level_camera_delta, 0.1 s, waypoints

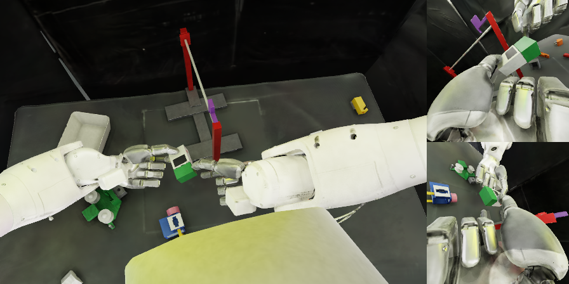R -28 599 200, -95 31 11, -30 -95 6, 45, tips -54 -68 200, -50 -122 200, -27 -77 97, -7 -79 92, 11 -86 82. L -84 621 251, 96 -27 4, 28 95 -11, 25, tips -47 76 195, -48 112 195, -27 78 98, -5 80 94, 13 86 84. Camera 800, 0 91 42, 100 0 0

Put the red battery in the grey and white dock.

R506498499499500500503r500500500 L500500500500500500475t500500500i500500500r500500500
